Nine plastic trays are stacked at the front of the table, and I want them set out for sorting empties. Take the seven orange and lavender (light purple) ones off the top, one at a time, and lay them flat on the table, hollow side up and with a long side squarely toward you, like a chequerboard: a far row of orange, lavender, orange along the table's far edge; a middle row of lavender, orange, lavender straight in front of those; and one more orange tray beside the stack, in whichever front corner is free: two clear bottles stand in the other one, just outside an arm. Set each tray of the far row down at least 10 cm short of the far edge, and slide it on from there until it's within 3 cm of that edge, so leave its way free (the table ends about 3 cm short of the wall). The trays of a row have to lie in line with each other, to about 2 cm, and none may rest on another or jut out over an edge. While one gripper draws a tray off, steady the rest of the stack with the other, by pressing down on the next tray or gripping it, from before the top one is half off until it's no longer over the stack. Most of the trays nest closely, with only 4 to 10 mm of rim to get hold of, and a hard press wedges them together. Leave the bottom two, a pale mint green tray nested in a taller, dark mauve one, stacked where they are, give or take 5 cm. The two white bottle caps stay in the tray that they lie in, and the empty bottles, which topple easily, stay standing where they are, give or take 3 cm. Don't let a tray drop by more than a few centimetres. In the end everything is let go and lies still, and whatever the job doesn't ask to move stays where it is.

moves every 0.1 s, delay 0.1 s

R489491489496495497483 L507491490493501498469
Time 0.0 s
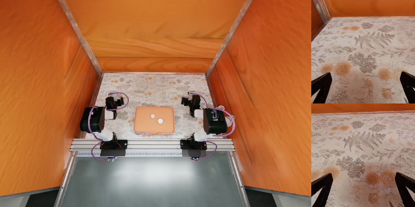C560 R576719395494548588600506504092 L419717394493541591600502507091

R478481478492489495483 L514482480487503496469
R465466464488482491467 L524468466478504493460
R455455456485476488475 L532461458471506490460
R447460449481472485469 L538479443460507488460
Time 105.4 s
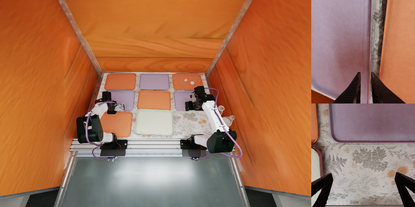C560 R575701356498596528600502500091 L419726365501594533501533406014

hold
hold
L502484499498491499525
L504469496497483497525
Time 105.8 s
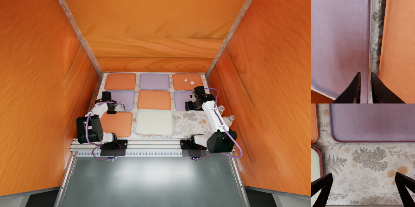C560 R575701356498596528600502500091 L419726365501594533501533406020

L507449493495470494540
L509440486493461492536
L510452478490454489539
L509467472488449486522
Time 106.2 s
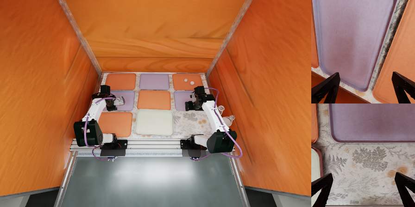C560 R575701356498596528600502500091 L421708368500594535526534410076

L509489469488447485510
L509499472491446485500
L510503477495445485500
L509503481498445485500
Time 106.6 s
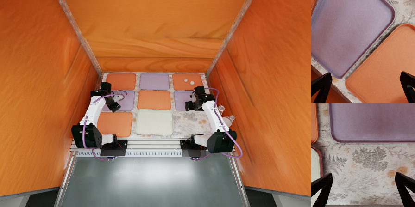C560 R575701356498596528600502500091 L427700361502596528574517435091

L509506483498446486500
L509509483497448486500
L507509486497454488500
L505509488498459490500
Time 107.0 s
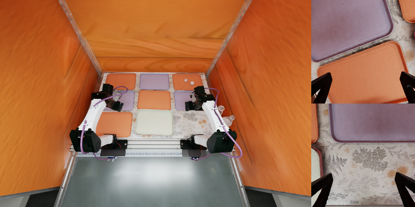C560 R575701356498596528600502500091 L430699358504596529595505471091

L502508491498471495500
L500509494498482498500
L497508496498489501500
L496509497498493502500
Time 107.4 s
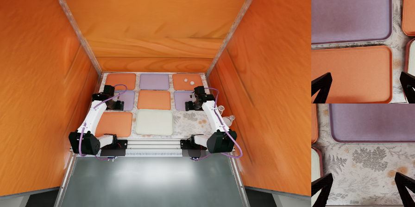C560 R575701356498596528600502500091 L432699356505595529600496497091

L496508497498496503500
L496508497498497503500
L497506498499498503500
L498504500
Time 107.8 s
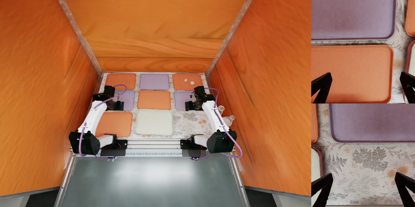C560 R575701356498596528600502500091 L431701355502596528600497501091

L499502501
L499500502
L500500502
L500500502
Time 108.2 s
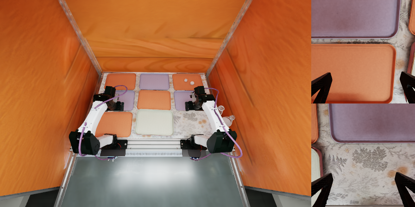C560 R575701356498596528600502500091 L431701355501596527600499501091

L500499502
L501499502
L501499502
L500499502
L500499502
L501499502
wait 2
